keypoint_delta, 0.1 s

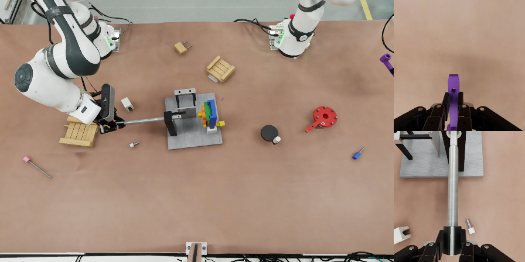R -321 756 313, 33 94 4, 12 0 -99, 26. L 850 777 562, -9 99 14, -96 -6 -26, 16. Camera 932, -2 94 34, 100 2 0

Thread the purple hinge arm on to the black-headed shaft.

R500500500503500474497500526 L497445506494497490461498488
